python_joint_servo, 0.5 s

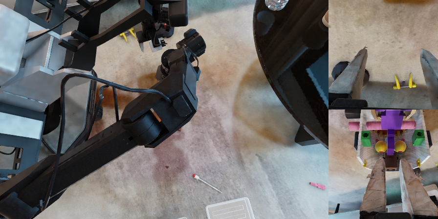R joints 57 123 -108 28 -36 140, 328 45 279, 5 18 -98, -97 25 0, 16. L joints -7 109 -35 -38 -1 66, 235 282 154, 1 -9 -100, -93 -36 3, 70. Camera 298 -308 987, 0 33 -94, 100 0 0
right.servo_j([0.994, 2.146, -1.888, 0.486, -0.628, 2.443])
right.gripper.move(0.016)
left.servo_j([-0.123, 1.907, -0.604, -0.670, -0.009, 1.148])
left.gripper.move(0.070)

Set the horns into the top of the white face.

right.servo_j([0.994, 2.152, -1.890, 0.487, -0.631, 2.443])
right.gripper.move(0.014)
left.servo_j([-0.076, 2.255, -0.836, -0.425, 0.497, 0.904])
